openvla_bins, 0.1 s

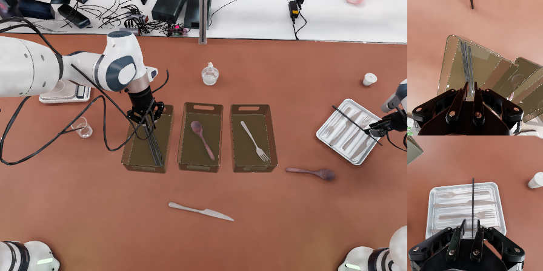R 647 -26 1046, -26 19 95, 75 -57 32, 33. L -195 -36 1002, 10 70 70, 94 -30 16, 20. Camera 961, 2 -45 -89

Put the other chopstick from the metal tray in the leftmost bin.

127 128 130 128 128 128 91 123 125 121 128 130 128 58
